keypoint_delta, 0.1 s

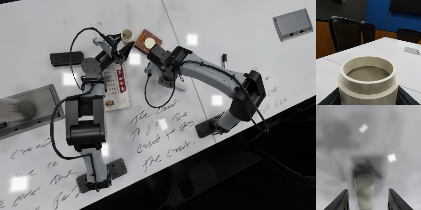R 214 748 171, 15 99 -5, 33 -1 94, 42. L 25 642 299, 71 -13 69, 67 -18 -72, 49. Camera 775, 22 97 7, 97 -22 0

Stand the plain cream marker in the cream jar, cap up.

R500515497506497500504499492 L500500500472507530528492470
